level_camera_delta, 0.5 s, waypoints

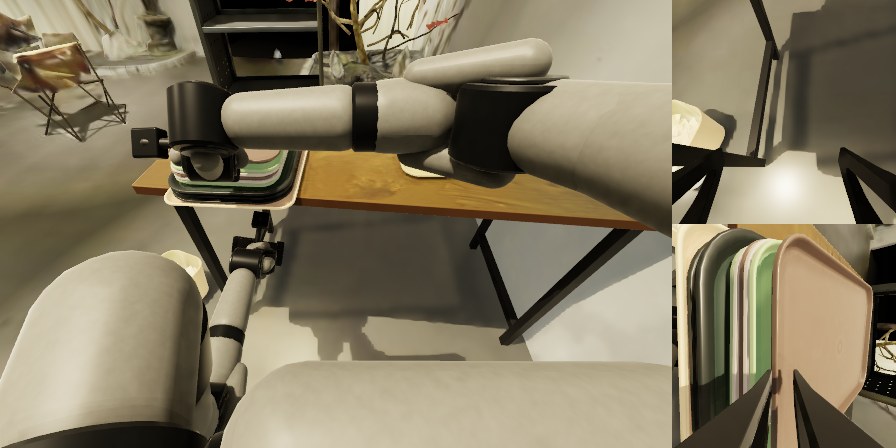R -211 271 442, -33 61 72, -1 -76 65, 16. L -220 629 521, -14 67 73, 98 19 1, 89. Base. Camera 375, 0 71 70, 100 -1 0

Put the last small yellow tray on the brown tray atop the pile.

R527467461501496501501 B500500500
